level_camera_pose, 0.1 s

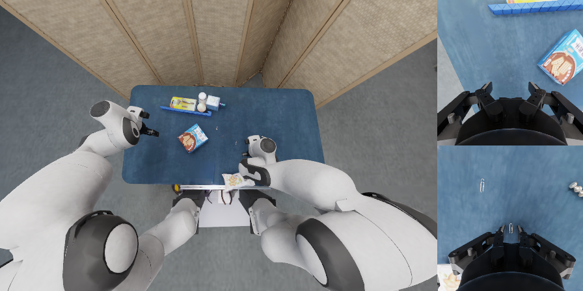R 218 869 99, 0 100 0, 98 0 20, 28. L -404 731 202, -1 100 0, 98 1 -21, 85. Camera 889, 1 98 18, 100 -1 0
R555717275500600500598500520028 L399683301499600500598501479085

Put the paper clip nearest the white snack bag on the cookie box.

R555717274500600500598500520000
